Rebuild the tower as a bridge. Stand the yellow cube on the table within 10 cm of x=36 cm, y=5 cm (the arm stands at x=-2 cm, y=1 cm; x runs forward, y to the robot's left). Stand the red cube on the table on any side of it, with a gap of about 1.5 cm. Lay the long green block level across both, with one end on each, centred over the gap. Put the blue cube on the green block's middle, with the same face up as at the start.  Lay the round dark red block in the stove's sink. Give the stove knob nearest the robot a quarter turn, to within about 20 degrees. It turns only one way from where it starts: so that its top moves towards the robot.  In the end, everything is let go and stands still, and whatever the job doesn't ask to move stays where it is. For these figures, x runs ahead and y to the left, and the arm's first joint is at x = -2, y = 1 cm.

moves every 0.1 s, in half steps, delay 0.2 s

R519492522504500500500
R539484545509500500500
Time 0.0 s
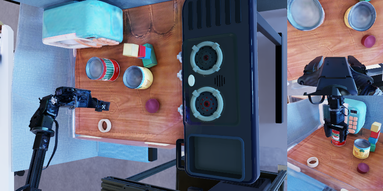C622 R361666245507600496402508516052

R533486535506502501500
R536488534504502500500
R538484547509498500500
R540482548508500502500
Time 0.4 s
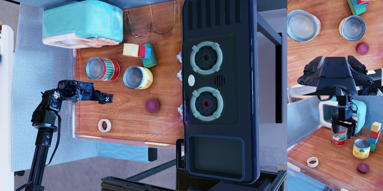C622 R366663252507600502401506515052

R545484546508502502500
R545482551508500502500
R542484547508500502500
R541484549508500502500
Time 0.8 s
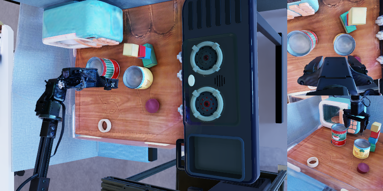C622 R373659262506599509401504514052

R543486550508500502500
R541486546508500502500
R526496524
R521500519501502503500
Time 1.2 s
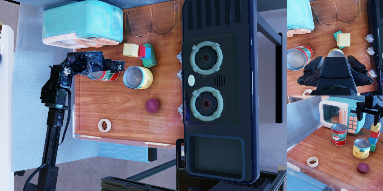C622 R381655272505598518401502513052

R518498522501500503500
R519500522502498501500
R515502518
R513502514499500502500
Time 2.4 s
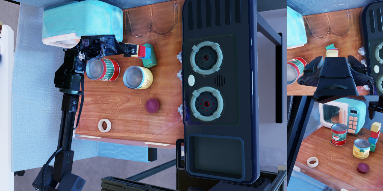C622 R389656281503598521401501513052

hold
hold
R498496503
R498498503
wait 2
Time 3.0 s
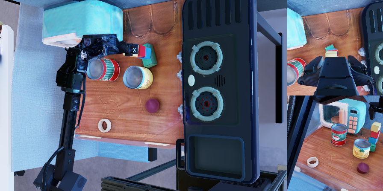C622 R389656281503598521401500513052

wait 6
R484498496
R469500489500498500500
R473514491
R476526493
R483524497502496501500
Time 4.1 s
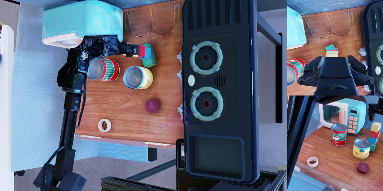C622 R388658281503598521401500512052

R490516497
R494510499
R492514498500500500500
R492516498
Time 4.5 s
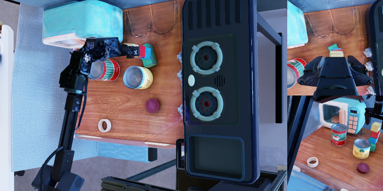C622 R386662281502598522401500511052

R492516498
R492516498497500501500
R494516499
R494514499
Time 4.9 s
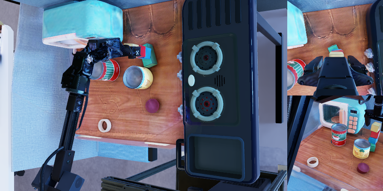C622 R386664281502597522401500511052

R494510499498500499494
R495506497500500500494
R493504496499500502488
R495504497498500499488
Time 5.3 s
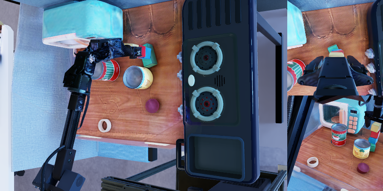C622 R386666281502598522401500511048

R493500501500500500488
R494502499498500499488
R495502497498500499488
R494500499500498500488
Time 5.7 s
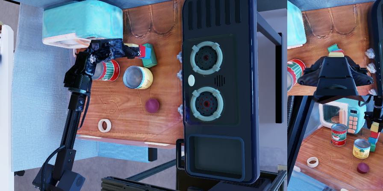C622 R386666281502598522401500511031

R493502496498498499494
R494500499498500499494
R494502499498500499494
R495502497498500499504
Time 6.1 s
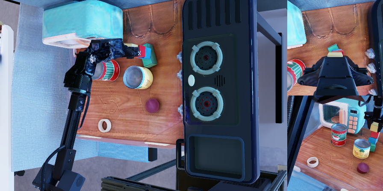C622 R386666281502598522401500511029

R493504496
R495504497
R493502496
R493502496
R494502499
R494500499
R493504496
R495504497
R492502498
R494502499
R493502496
R494470499502498501500
R493440501503498502500
R476454477503498499500
R462476453502498497500
R451500440499494497500
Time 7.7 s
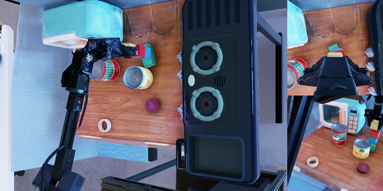C622 R386662280501598521401499511029

R442512444501492498500
R442518444503492499500
R462508462502492497500
R464508461502494497500
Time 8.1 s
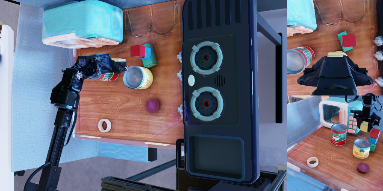C622 R377664270499598521400497509029

R459516454504494498500
R451522440500492496500
R463510460502492497500
R462514462501492498500
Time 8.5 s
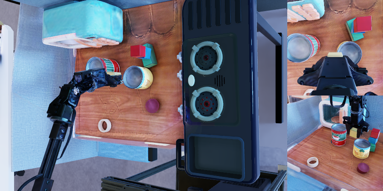C622 R371668262499598521400498507029

R460522457504492498500
R455532445501492498500
R464518461499492497500
R476526477499492497500
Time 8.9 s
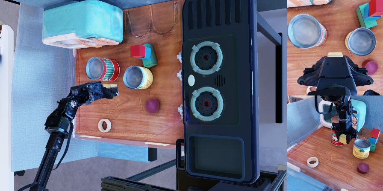C622 R364673254499598521400498505029

R486536488502494497500
R491542483498496496500
R493540484498494496500
R492534486498494496500
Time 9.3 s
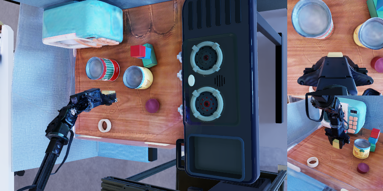C622 R360678250498597523400498502029

R494526490
R495520493
R497520494
R499520493
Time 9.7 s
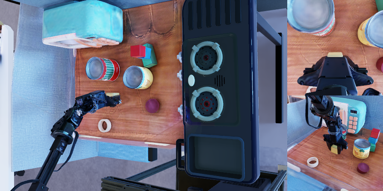C622 R359684249499598522400498501029

R498518495
R497520494
R498514495
R498508495
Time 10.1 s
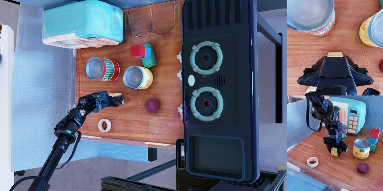C622 R359686249499598522400498501029

R498504495
R498504496
R498502496
R498502496
R498502496
R496502495
R498502495
R498502496
R496502495
R496502495
R498502496
R498502496
R498502496498498499524
R498502496501498498524
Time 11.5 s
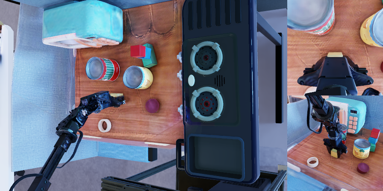C622 R359688248499598521400499501029

R498502496501498498516
R496502495
R498500496
R498502495
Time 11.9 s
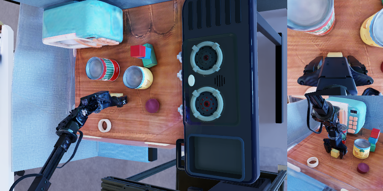C622 R359688249499598522400498501051

R498502495
R496470500
R492440502502496501500
R494420499
R495406504506494501500
R516406521
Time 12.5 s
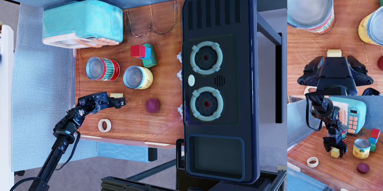C622 R359683248500598520400499500051

R538406542
R555442554501502498500
R562480558
R560502552497502498500
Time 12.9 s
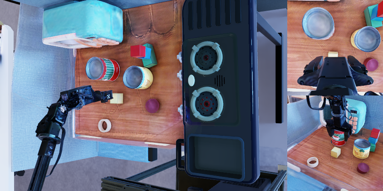C622 R362666254498597522400499495051

R539514529494500499500
R540506532
R545500542496500500500
R553498553
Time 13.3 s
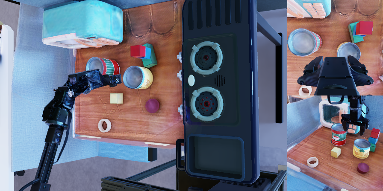C622 R371664263499597523400500495051

R540506532
R535508527496500500500
R529504526
R530504528
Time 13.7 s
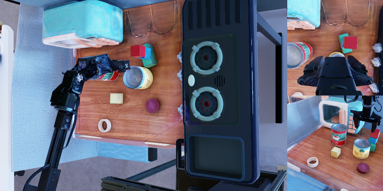C622 R379663272499597523400501494051

R528506520
R521504516
R515504511
R509506508
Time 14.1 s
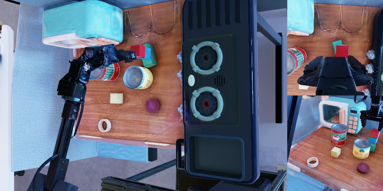C622 R384663277499597523400501493051

R510508506497498501500
R510512506
R510510506
R511512504
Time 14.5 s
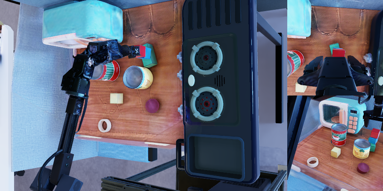C622 R386664280499597523400501492051

R506508501
R504506498
R500502496
hold
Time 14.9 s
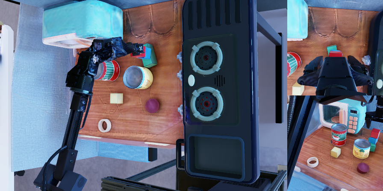C622 R388665281499597523400501492051

hold
R500502496
R500502496
hold
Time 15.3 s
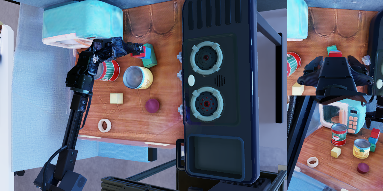C622 R388665281499597522400501492051

hold
hold
hold
hold
hold
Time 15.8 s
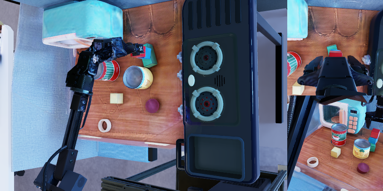C622 R388665281499598522400501492051

R499514497
R499524497
R500524500
R502524501
R501514503
R499514502
R501514503
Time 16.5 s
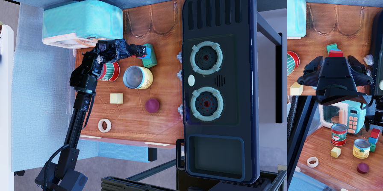C622 R387669280499598520400500492051

R501516503
R499518502
R501512503
R501506503502500501494
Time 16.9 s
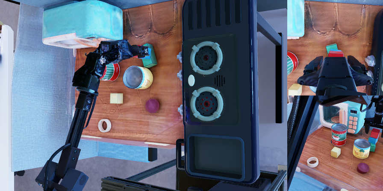C622 R388672280499598521400500492051

R500502504503500499494
R501502503503500499488
R501502503503500499488
R502500504503502499488
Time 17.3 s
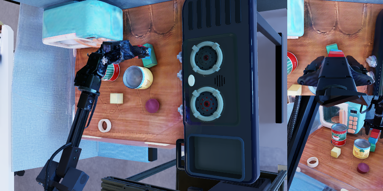C622 R387673280498598520400500492044

R501500503503500499488
R501500503503500499488
R500500504503500499488
R501502503503500499494
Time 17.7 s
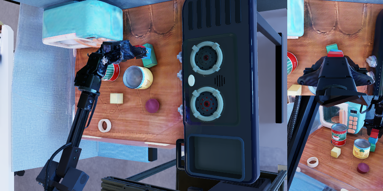C622 R387673280498598520400500492031

R501500503503500499494
R502500505503500499494
R500500504503500499504
R501500503
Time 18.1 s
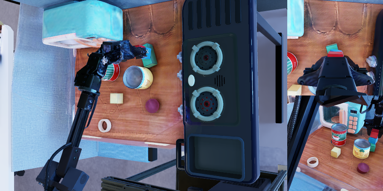C622 R387673280498598520400500492030

hold
R502500504
hold
hold
R502500504
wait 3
R503468502
R502434501503500499500
R482440478
R464456459504500498500
R469470466
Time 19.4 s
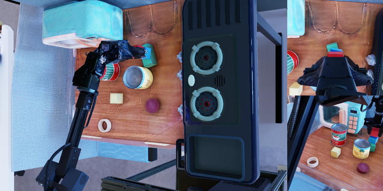C622 R387670279498598519400500492030

R461486464504498498500
R456496452
R450498437504500498500
R465492464
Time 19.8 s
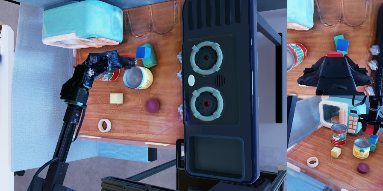C622 R382667271497598520400498495030

R466490462
R461496451
R453502437501498498500
R466494462
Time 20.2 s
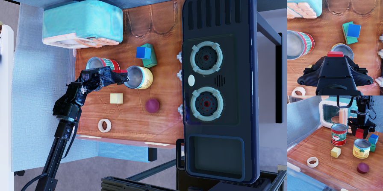C622 R376668262498598521400499496030

R466494462
R461498451504500498500
R453502437
R464496461504496498500
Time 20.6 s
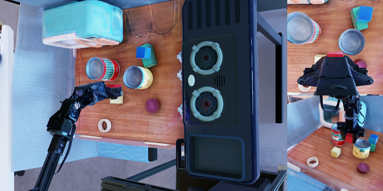C622 R370669253498598520400498498030

R467504465504496498500
R465518457
R458524444503498499500
R468534463
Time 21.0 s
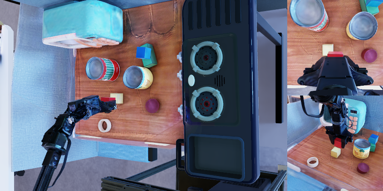C622 R364672244499598521400499500030

R482538483501494498500
R493540489
R495536493
R495530493
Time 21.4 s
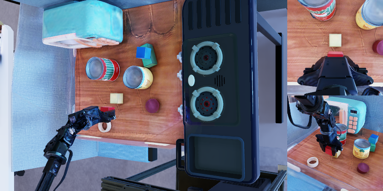C622 R359678238498597522400498500030

R494522494499498497500
R496518495
R495516497
R497516498
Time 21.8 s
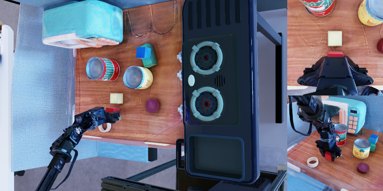C622 R359683237499598522400499501030

R497516498
R497516498
R497512498
R497506498
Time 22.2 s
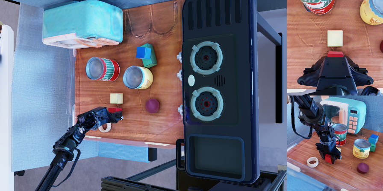C622 R359686237499598522400499501030

R496502500
hold
hold
hold
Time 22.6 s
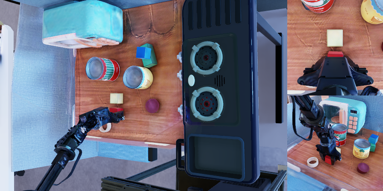C622 R359687237499598521400499501030

hold
hold
hold
hold
hold
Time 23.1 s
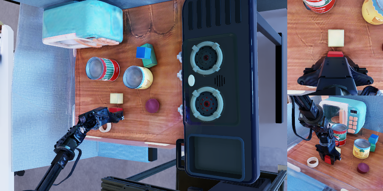C622 R358687237499598522400499500030

hold
R502500501500500500523
R500500500500500500523
R500500500500500500515
hold
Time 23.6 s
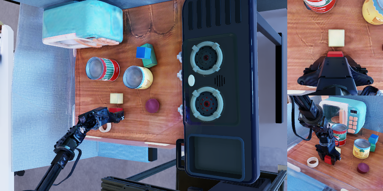C622 R358687237499598522400500499043

hold
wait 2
R498468503
R497440505502500501500
R500422509501502503500
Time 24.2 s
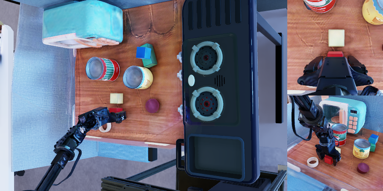C622 R358687237500598521400500500051

R507414516498504503500
R522434533495508504500
R536454555494508503500
R540474550492510502500
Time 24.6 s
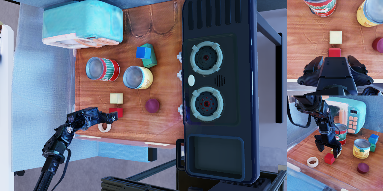C622 R359675238501598518400501498051

R544488552492510502500
R544498557489510503500
R546500561489510503500
R549500560489510503500
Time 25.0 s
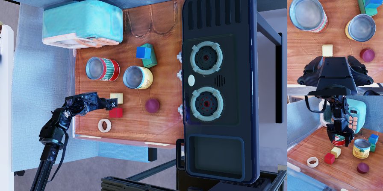C622 R365669248501599516400501501051

R549500560491508504500
R547502559491508504500
R547504559491510504500
R548502562492508502500
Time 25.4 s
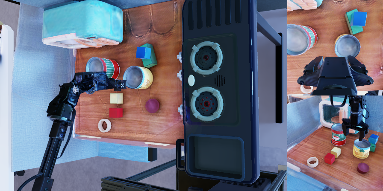C622 R373668261501599510400501505051

R546502556491506504500
R530504533494504503500
R526508526495506504500
R525508528494504503500
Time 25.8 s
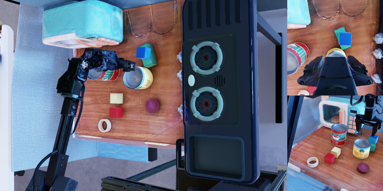C622 R381667272502600506400501508051

R524508530495504504500
R522510522495504504500
R519508515494502503500
R513506510495502504500
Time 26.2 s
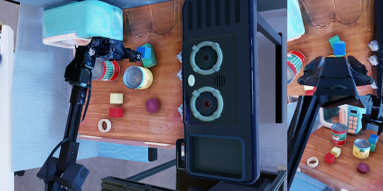C622 R385669278502600504401501511051

R510508506
R510512503
R510512503495502504500
R507512504495502504500
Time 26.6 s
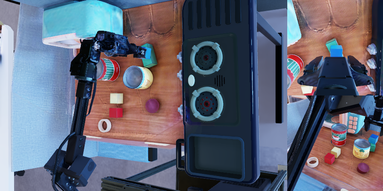C622 R387670280502600502401501511051

R507514504
R504510500
R505502496
R504496498
